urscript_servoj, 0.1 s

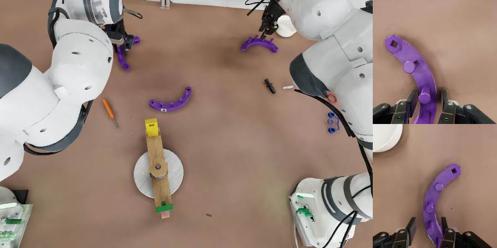R joints 42 70 -62 -71 61 107 71, 744 -455 66, -1 0 -100, -100 0 1, 43. L joints 108 -83 -106 -78 -78 104 -165, 641 204 15, 0 1 -100, 19 98 1, 41. Camera -3 7 706, 38 -11 -92, -4 -99 10
servoj([0.7266, 1.2171, -1.0842, -1.2334, 1.0659, 1.8662, 1.2334]) # right
rq_move(132) # right
servoj([1.8762, -1.4417, -1.8483, -1.3621, -1.3672, 1.8169, -2.8878]) # left
rq_move(137) # left

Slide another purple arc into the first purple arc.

rq_move(133) # right
servoj([1.8843, -1.4397, -1.8497, -1.3559, -1.3670, 1.8138, -2.8858]) # left
